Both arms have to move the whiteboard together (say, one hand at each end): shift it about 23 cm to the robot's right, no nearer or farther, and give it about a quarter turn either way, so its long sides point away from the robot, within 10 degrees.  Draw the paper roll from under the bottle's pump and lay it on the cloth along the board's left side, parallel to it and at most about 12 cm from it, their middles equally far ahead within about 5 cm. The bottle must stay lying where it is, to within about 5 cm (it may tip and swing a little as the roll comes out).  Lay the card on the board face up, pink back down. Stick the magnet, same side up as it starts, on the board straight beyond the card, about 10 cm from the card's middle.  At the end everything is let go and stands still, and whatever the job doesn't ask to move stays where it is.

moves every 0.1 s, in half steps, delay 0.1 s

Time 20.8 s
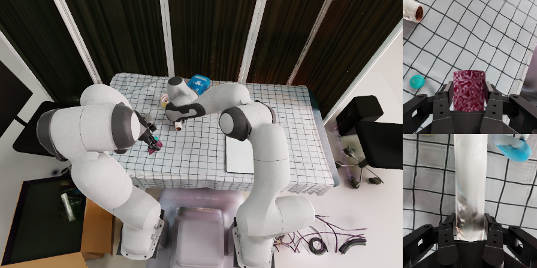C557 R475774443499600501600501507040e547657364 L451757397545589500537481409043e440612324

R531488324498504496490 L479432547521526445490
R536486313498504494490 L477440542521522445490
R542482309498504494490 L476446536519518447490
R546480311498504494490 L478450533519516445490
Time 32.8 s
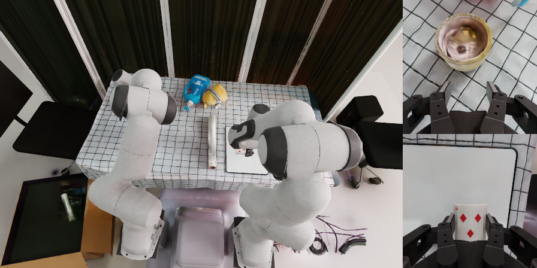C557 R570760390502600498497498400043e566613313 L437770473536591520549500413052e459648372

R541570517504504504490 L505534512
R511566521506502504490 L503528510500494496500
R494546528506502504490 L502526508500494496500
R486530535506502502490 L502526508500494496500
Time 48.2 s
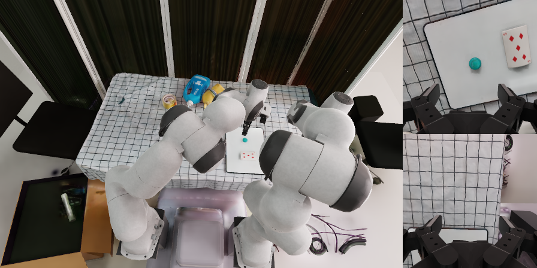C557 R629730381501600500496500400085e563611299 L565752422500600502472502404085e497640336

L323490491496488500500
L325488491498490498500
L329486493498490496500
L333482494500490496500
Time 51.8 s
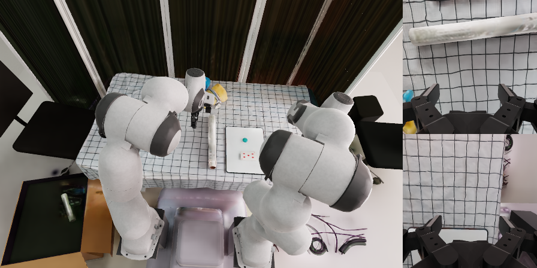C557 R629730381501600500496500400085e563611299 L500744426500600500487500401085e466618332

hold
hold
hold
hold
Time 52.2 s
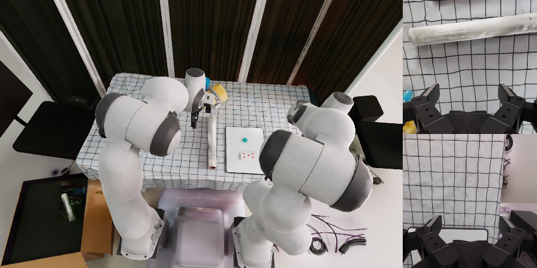C557 R629730381501600500496500400085e563611299 L500744426500600500487500401085e466618332

done
